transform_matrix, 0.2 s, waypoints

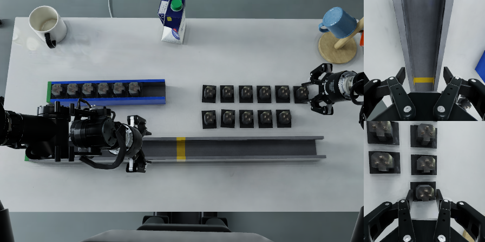R 434 -378 38, 20 26 -94, 98 -1 21, 45. L 274 82 55, 1 -31 -95, 100 0 1, 75. Camera 149 -1 904, 23 -1 -97, -1 -100 1
right matrix: -0.045 0.979 0.201 0.434 0.966 -0.009 0.260 -0.378 0.256 0.205 -0.945 0.038; gripper: 0.045
left matrix: 0.005 1.000 0.007 0.274 0.950 -0.003 -0.311 0.082 -0.311 0.008 -0.950 0.055; gripper: 0.075

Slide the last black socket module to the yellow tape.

right matrix: -0.045 0.979 0.200 0.426 0.968 -0.007 0.252 -0.378 0.248 0.204 -0.947 0.062; gripper: 0.078
left matrix: 0.003 1.000 -0.002 0.272 0.950 -0.003 -0.311 0.095 -0.311 -0.001 -0.950 0.069; gripper: 0.077
